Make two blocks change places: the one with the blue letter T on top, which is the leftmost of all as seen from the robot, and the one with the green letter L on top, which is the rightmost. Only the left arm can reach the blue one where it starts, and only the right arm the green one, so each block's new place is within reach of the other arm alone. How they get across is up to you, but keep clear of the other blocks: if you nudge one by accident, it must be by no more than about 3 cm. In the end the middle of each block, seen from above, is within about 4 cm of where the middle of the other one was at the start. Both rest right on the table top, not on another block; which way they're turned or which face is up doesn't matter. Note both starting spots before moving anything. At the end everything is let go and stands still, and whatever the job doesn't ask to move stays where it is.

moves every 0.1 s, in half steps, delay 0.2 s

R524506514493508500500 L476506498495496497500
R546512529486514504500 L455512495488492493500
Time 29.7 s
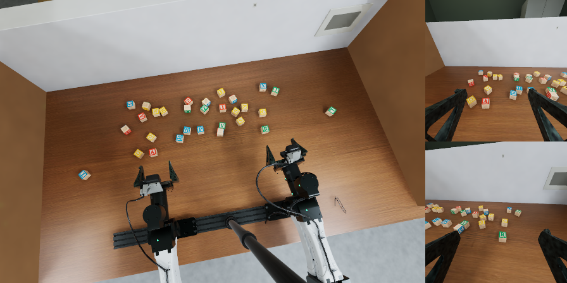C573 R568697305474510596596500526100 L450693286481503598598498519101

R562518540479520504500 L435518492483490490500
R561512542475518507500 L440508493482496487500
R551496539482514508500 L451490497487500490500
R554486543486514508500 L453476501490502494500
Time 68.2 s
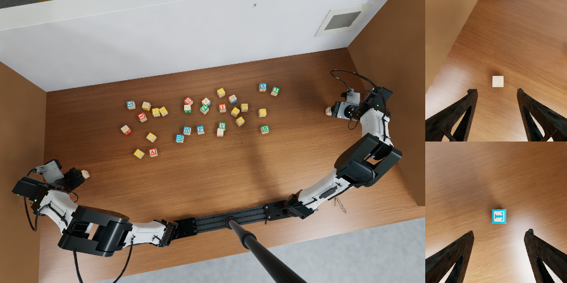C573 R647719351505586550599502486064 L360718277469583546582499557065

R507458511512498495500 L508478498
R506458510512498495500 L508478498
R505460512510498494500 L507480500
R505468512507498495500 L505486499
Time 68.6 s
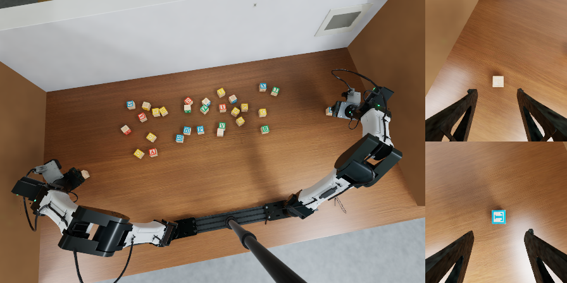C573 R647719351505586551599502486064 L360717277468583546582500557065

R504480509506498497500 L507496500
R501494505 L507504500
R500500500 L506506501
L504506500
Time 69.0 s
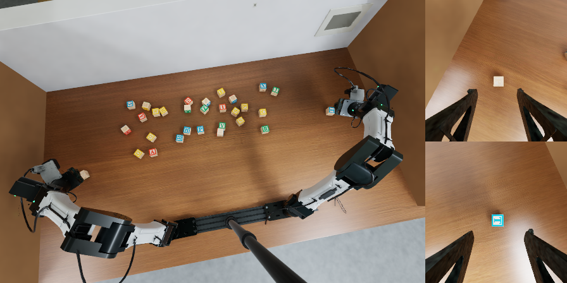C573 R647714353506584555599501487064 L360714276467582547583501556065

L504506500
L504506500
L505506499
L503504499
hold
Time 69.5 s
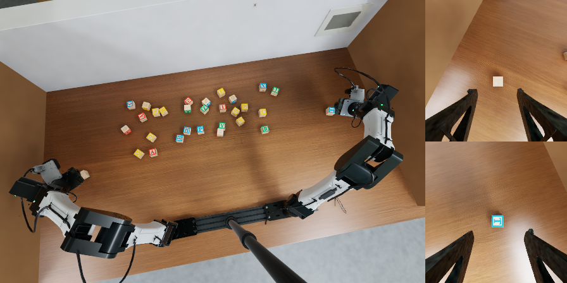C573 R647714353506583555599501487064 L360715277468582547583501556065

R498504499
R499504497
R499504497
R499504497
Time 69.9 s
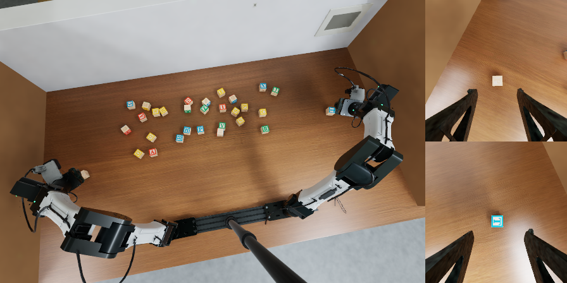C573 R648714353506583555599501487064 L361715276468582547583500556065

R498504499
R498504499
R498504499
R498504499
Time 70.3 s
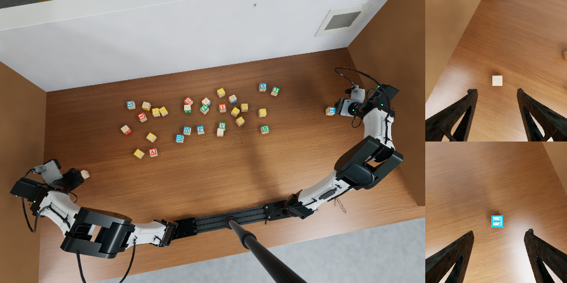C573 R648714353506583555599501487064 L361715276468582547583500556065

R498504499
R498504499
R498504499
R498504499
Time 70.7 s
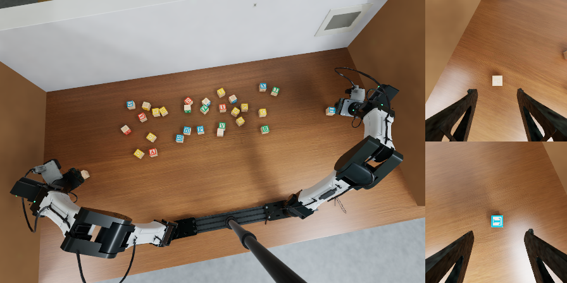C573 R648714353506583555599501487064 L361715276468582547583500556065

done
